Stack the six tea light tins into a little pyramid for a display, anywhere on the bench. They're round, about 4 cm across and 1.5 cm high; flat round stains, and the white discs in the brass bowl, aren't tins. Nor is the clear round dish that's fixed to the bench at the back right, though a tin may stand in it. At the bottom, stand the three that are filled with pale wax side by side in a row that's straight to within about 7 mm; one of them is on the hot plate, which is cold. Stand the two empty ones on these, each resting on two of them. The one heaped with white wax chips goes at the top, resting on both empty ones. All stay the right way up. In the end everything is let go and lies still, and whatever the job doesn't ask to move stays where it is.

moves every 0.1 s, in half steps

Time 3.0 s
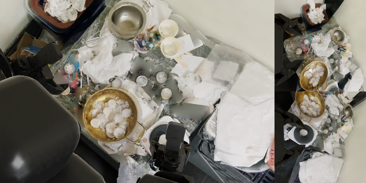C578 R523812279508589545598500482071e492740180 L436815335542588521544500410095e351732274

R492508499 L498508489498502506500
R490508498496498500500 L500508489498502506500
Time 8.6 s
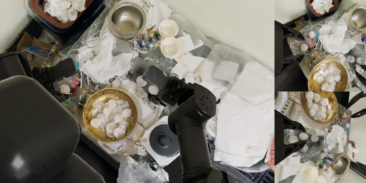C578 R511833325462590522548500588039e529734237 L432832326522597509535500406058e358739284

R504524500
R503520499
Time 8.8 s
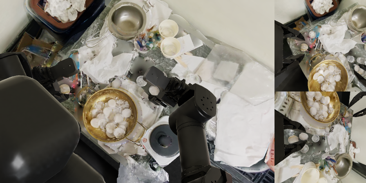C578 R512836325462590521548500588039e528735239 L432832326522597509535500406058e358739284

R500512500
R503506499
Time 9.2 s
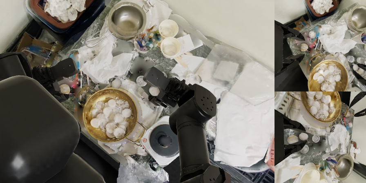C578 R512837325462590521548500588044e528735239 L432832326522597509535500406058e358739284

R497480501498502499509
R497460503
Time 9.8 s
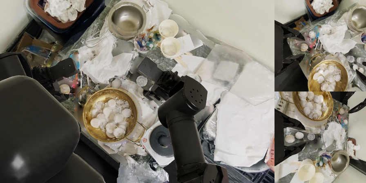C578 R507830329466592522554500584052e527735239 L432832326522597509535500406058e358739284

R478496513498506499500
R481498512498506499500
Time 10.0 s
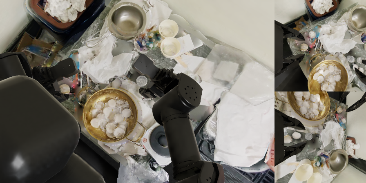C578 R506830331467592522556500583054e526736240 L432832326522597509535500406058e358739284

R484500513497510497500
R480498514499506497500
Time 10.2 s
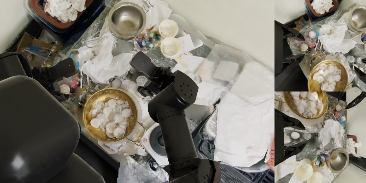C578 R504830332469593522559500581054e524736242 L432832326522597509535500406058e358739284

R486500510500506500500
R489504507498506499500
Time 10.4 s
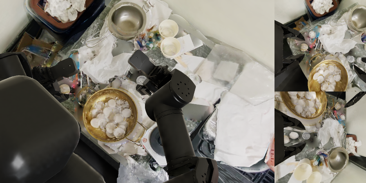C578 R503830333470593523560500580054e523736243 L432832326522597509535500406058e358739284

R486504508498506499500e495498513
R489506507499506497500
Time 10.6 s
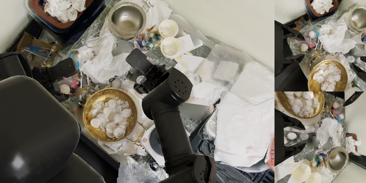C578 R502831334471593523562500578054e522736244 L432832326522597509535500406058e358739284

R496508505
R496508500498502499500
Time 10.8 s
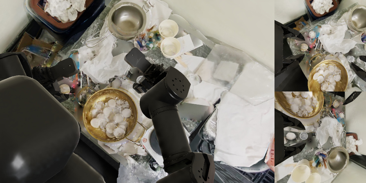C578 R501831335472593523563500578054e522736245 L432832326522597509535500406058e358739284

R501508498
hold
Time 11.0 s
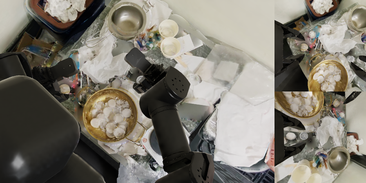C578 R501832335472593523563500577054e521736245 L432832326522597509535500406058e358739284

hold
hold
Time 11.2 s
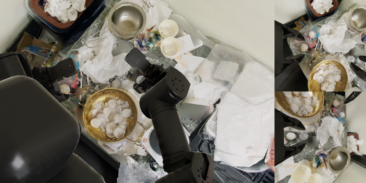C578 R501832335472593522563500577054e521736245 L432832326522597509535500406058e358739284

hold
R498514499
R498530499
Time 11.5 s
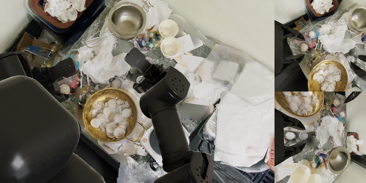C578 R501833335472593523563499578054e520737246 L432832326522597509535500406058e358739284

R500532496
R498528493
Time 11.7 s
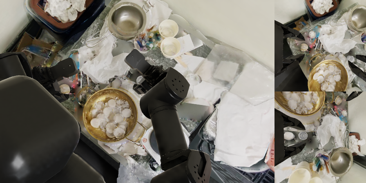C578 R501836335473593523563500578054e519737247 L432832326522597509535500406058e358739284

R500516496500502500479
R499506497500502500479
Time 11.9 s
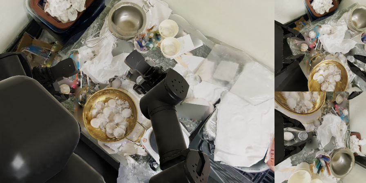C578 R501838335473593523563499577044e518737247 L432832326522597509535500406058e358739284

R499500497499500502484
R500500500499500502494
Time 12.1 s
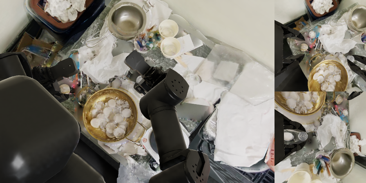C578 R501838334472593523563500577037e519737247 L432832326522597509535500406058e358739284

R503478499
R503456499e532488488
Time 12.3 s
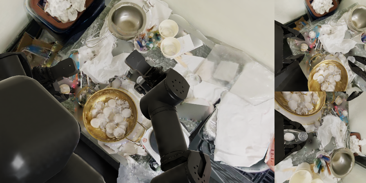C578 R501835334472593522564501577037e520737246 L432832326522597509535500406058e358739284

R507446498e540484483
R517446495501496498506
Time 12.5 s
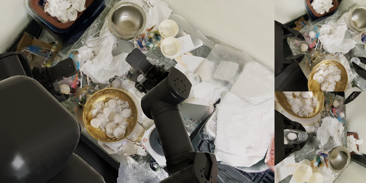C578 R502830333472593522564500577037e524735244 L432832326522597509535500406057e358739284

R527464484500494500500
R532476482502490501500
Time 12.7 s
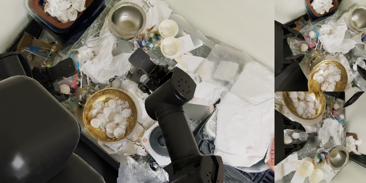C578 R505827332472593522562500579037e528734242 L432832326522597509535500406058e358739284

R536490477500490500500
R533494480500490500500
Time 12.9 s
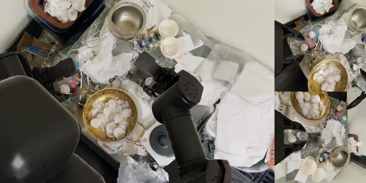C578 R509826329471593521559500581037e531732240 L432832326522597509535500406057e358739284

R528498481500490500500
R528500482500490500500
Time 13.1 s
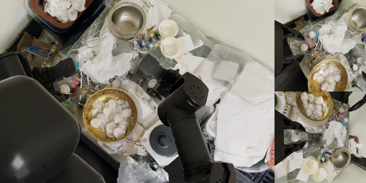C578 R512826327470593520556500583037e533731238 L432832326522597509535500406058e358739284

R517502489500494500500
R518504492501496498500
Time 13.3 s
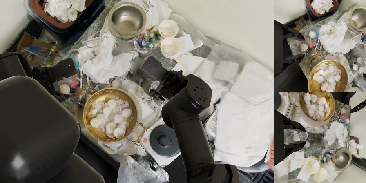C578 R513826327470593520554500584037e534731238 L432832326522597509535500406057e358739284

R514504490500492500500
R517504489498494499500
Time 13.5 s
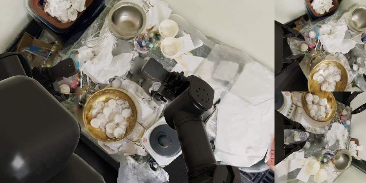C578 R515826326469593519552500585037e534730237 L432832326522597509535500406058e358739284

R515504493501496498500
R511506493500494500500
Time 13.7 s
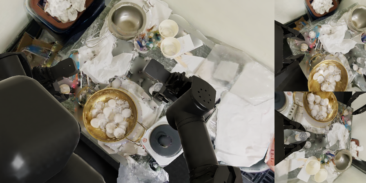C578 R516827325469593518550500586037e535730237 L432832326522597509535500406058e358739284

R512506491
R510506495500496500500
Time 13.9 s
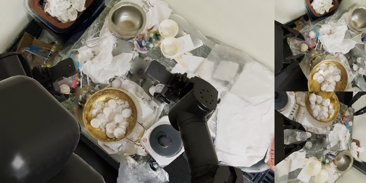C578 R517827324469593518549500587037e535730237 L432832326522597509535500406058e358739284

R508508496
R506508496
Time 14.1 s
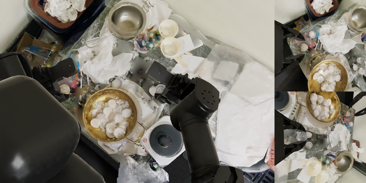C578 R517828324468593518549500587037e535730237 L432832326522597509535500406058e358739284

R503506499498498499500
hold
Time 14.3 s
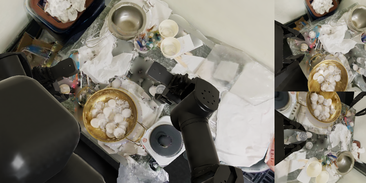C578 R517829324468593517548500588037e535730238 L432832326522597509535500406058e358739284

hold
hold
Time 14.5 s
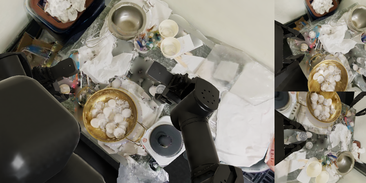C578 R517829324468593517548500588037e535730238 L432832326522597509535500406057e358739284

hold
R500510500 L500514500
R501522498 L502530501
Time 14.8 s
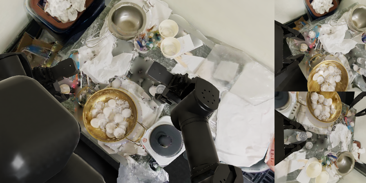C578 R518830324468593517548500588037e534730239 L433834326523597509535500406058e358740284

R501524498 L500532500498500499495
R500524496 L498524499500502500495
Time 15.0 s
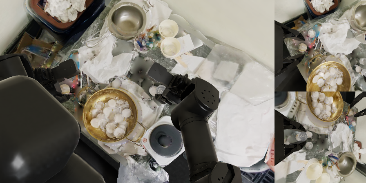C578 R518832324469593517548500588037e533731240 L433837326523597509535500406055e359740285

R499516497 L498512499500500500477
R499510497 L499504497500500500479
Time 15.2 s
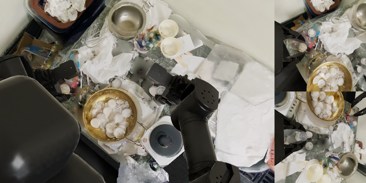C578 R518833324469593517548500588037e533731240 L433838326523597509535500406044e359740285

R498504499500500500520 L500500500500500500485
R498502499500500500520 L498500499499500502494
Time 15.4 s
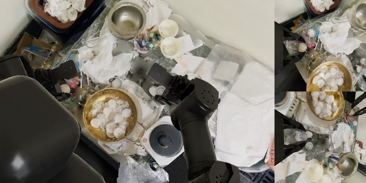C578 R518834324469593517548500588046e533731240 L433838326523597509535500406039e359740285

R499482497500504500515 L497470501499500502495
R499464497500508500506 L500440500500500500495
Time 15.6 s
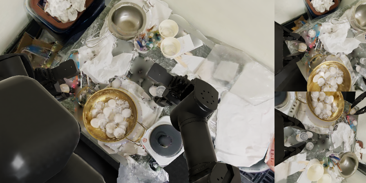C578 R518831323470594517550500587055e534731239 L433834326522597509535500406039e359740285

R504462495502514501500 L512428502501500498505
R506470489502518501500 L522432499
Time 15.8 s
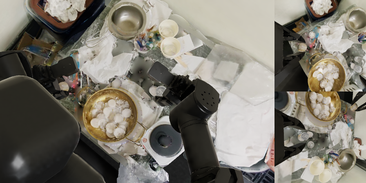C578 R519828323471594519555500584056e535730235 L434827326522597508535500406039e358740285

R508478484499518502500 L529434502
R509478486501520503500 L551454502
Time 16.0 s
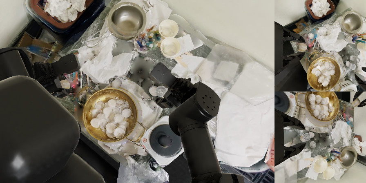C578 R520826321472594521560500580056e536730232 L437821326522597509535500406039e361741287

R514482484502522501500 L570476502501502498500
R513486481500522500500 L572486501
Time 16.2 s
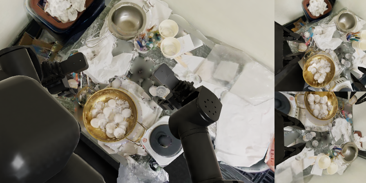C578 R522824319474594523567500574056e537730228 L444819326523597509535500406039e366744288

R512484485500522500500 L570494502500504500500
R512484485502524501500 L570500496
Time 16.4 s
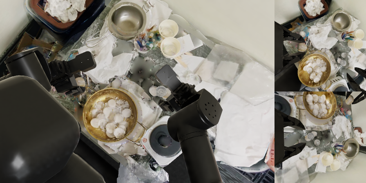C578 R524823318476594526573500568056e537731225 L450819327524596510534501406039e373747286

R511486487501522503500 L565500492496502505500e601528458
R510488484499522502500 L574500489e600522473
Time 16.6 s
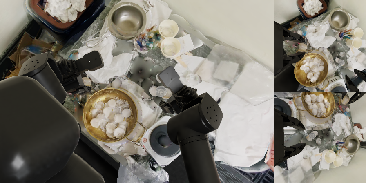C578 R525822316478594528578500562056e537732223 L456819327523597509534501406039e382749283

R514486486502526501500 L587502489e593516490
R509490488502522501500 L564502494498504499500
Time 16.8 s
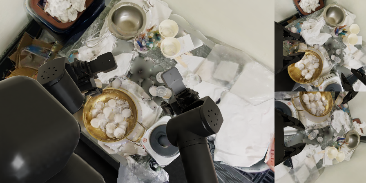C578 R527820315481594530584499555056e536732220 L464819326523597508533500406039e391751282

R507490488499524502500 L553502500
R509488488499528502500 L563502502
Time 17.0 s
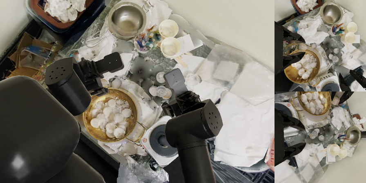C578 R528820313484594531589500547056e535734218 L470820326523597508532500405039e396751283

R505490493502518501500 L551500500
R505492493502522501500e474520484 L549500501500502500500
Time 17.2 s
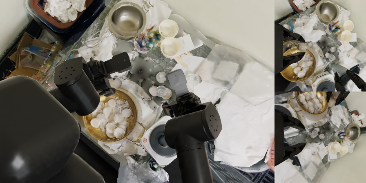C578 R529819312486594533592499540056e533735217 L475820326523597507532500405039e401751284

R509492488500530500500 L559504502501506496500
R503496492501520503500 L542500503
